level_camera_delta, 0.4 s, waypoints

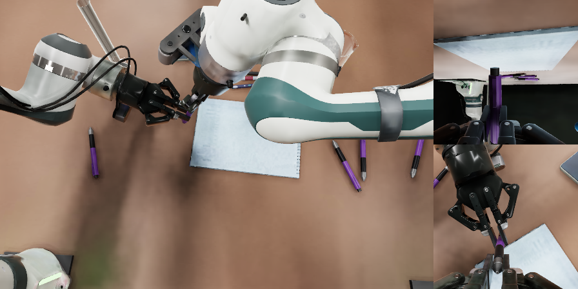R -42 551 298, -30 95 9, 60 12 79, 14. L -76 639 307, 91 31 -29, 30 0 95, 14. Camera 748, 0 94 33, 100 0 0

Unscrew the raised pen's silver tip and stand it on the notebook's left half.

R508478496500500499486 L499501500500500500486
